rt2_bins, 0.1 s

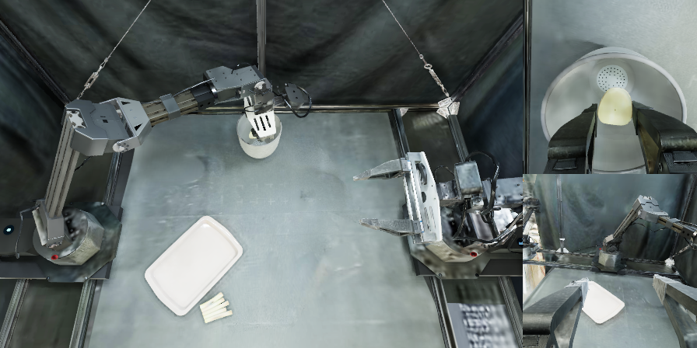R -6 -169 329, -4 100 5, 99 4 11, 65. L 286 9 86, 4 -6 -100, -96 -28 -2, 33. Camera -191 1 821, 43 0 -90, -1 -100 0

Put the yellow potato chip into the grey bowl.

0 128 128 128 128 128 128 2 128 127 123 128 128 128 152
